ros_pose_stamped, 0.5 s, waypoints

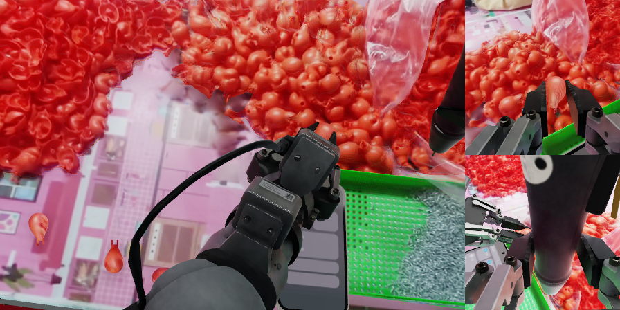R 629 -168 200, 38 79 -48, 91 -42 3, 38. L 632 -66 84, 83 -33 -44, -37 -93 -1, 18. Camera 291 49 704, 43 -3 -90, 13 -99 10
right_pose: {position: {x: 0.6293, y: -0.1680, z: 0.1999}, orientation: {x: -0.722, y: -0.468, z: -0.436, w: 0.264}}
right_gripper: {position: 0.0376}
left_pose: {position: {x: 0.6320, y: -0.0658, z: 0.0844}, orientation: {x: 0.834, y: -0.161, z: 0.519, w: 0.096}}
left_gripper: {position: 0.0177}

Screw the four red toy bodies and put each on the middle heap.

right_pose: {position: {x: 0.6314, y: -0.1680, z: 0.2012}, orientation: {x: -0.722, y: -0.467, z: -0.438, w: 0.263}}
right_gripper: {position: 0.0000}
left_pose: {position: {x: 0.6853, y: -0.1051, z: 0.0566}, orientation: {x: 0.843, y: -0.089, z: 0.527, w: 0.058}}
left_gripper: {position: 0.0000}
